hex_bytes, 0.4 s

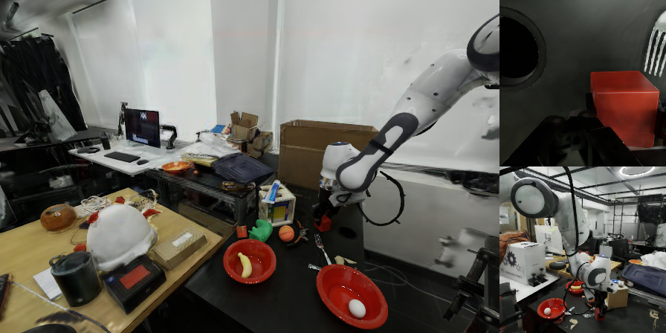R 318 505 650, -1 100 -1, -95 -1 -32, 46. Camera 563, 0 36 93, 100 -1 0

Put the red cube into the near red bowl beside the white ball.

9B58E5615800800800B16
